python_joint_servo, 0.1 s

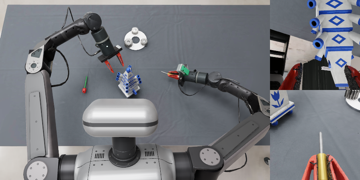R joints 9 120 -82 60 -23 -92, 456 -239 85, 34 83 -44, 93 -38 0, 11. L joints -41 168 -111 -38 88 -89, 429 40 252, -51 -38 -77, 56 -83 3, 48. Camera 30 -19 1142, 31 -2 -95, -3 -100 1
right.servo_j([0.164, 2.103, -1.435, 1.046, -0.396, -1.600])
right.gripper.move(0.011)
left.servo_j([-0.710, 2.929, -1.943, -0.671, 1.532, -1.546])
left.gripper.move(0.048)

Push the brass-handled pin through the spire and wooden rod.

right.servo_j([0.189, 2.128, -1.452, 1.018, -0.446, -1.570])
right.gripper.move(0.000)
left.servo_j([-0.715, 2.878, -1.858, -0.617, 1.505, -1.548])
